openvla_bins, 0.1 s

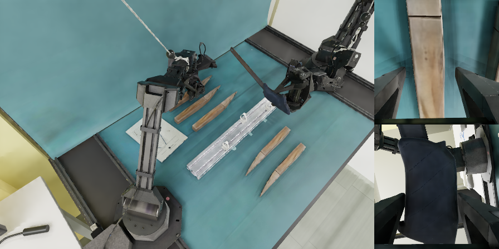R 283 -86 772, -94 30 -16, 9 68 73, 48. L 0 -123 1020, -1 57 82, 66 62 -42, 46. Camera 792, 0 -56 -83

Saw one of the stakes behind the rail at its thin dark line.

128 130 126 126 129 128 13 128 128 128 128 128 128 182
